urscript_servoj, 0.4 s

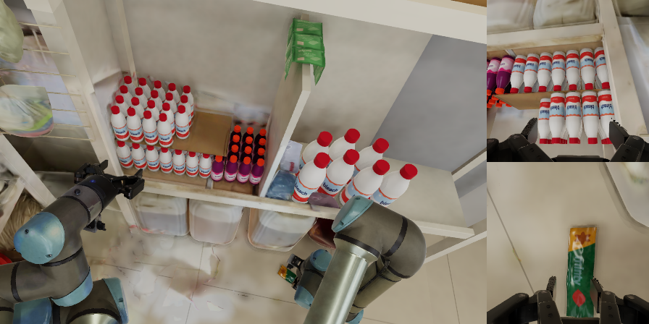R joints 78 -19 125 -196 -90 97, 411 -330 84, 1 0 -100, 95 -32 1, 45. L joints -61 -33 -151 -31 66 17, 373 310 728, 84 1 -54, -1 100 0, 87. Camera 18 2 1469, 54 2 -84, 25 -96 13
servoj([1.3642, -0.3358, 2.1796, -3.4205, -1.5775, 1.6992]) # right
rq_move(125) # right
servoj([-1.0648, -0.5840, -2.6429, -0.5490, 1.1514, 0.2956]) # left
rq_move(1) # left

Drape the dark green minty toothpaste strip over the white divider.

servoj([1.3497, -0.1838, 2.0772, -3.4614, -1.5808, 1.7074]) # right
rq_move(126) # right
